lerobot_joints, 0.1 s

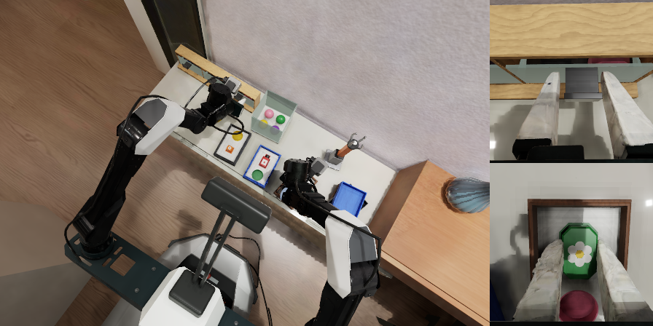R joints 39 113 -81 4 -41 33, 434 -124 33, 49 -12 -86, -23 -97 0, 30. L joints -14 117 -86 -30 11 1, 592 218 52, 81 -6 -58, -7 -100 0, 36. Camera 203 -33 888, 22 13 -97, 50 -87 0
{"right_j1.pos": 38.8, "right_j2.pos": 113.2, "right_j3.pos": -80.8, "right_j4.pos": 3.9, "right_j5.pos": -40.8, "right_j6.pos": 32.7, "right_grip.pos": 29, "left_j1.pos": -14.4, "left_j2.pos": 117.3, "left_j3.pos": -85.7, "left_j4.pos": -29.5, "left_j5.pos": 10.8, "left_j6.pos": 0.8, "left_grip.pos": 36}

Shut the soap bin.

{"right_j1.pos": 39.0, "right_j2.pos": 112.9, "right_j3.pos": -80.9, "right_j4.pos": 4.2, "right_j5.pos": -40.9, "right_j6.pos": 32.9, "right_grip.pos": 18, "left_j1.pos": -14.3, "left_j2.pos": 117.6, "left_j3.pos": -87.0, "left_j4.pos": -28.5, "left_j5.pos": 10.8, "left_j6.pos": 0.9, "left_grip.pos": 36}
